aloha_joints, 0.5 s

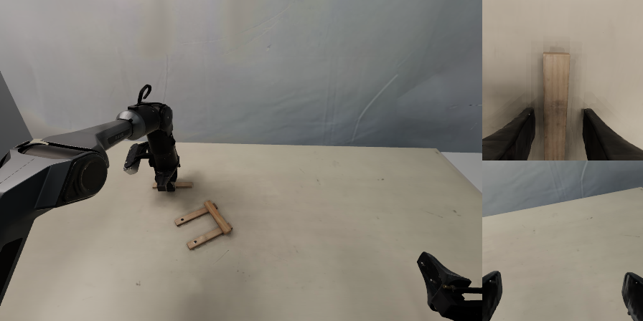R joints -4 0 1 1 22 9, 176 -307 178, 95 -7 -31, -12 -98 -17, 100. L joints -11 146 -127 0 69 -105, 512 195 15, 10 0 -100, 99 6 10, 39. Camera -1 5 507, 78 -1 -63, 1 -100 2
[-0.200, 2.554, -2.213, -0.001, 1.201, -1.825, 0.39, -0.071, -0.007, 0.023, 0.014, 0.380, 0.166, 1.00]

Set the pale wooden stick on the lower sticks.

[-0.201, 2.570, -2.204, -0.003, 1.200, -1.826, 0.00, -0.071, -0.007, 0.023, 0.014, 0.380, 0.166, 1.00]
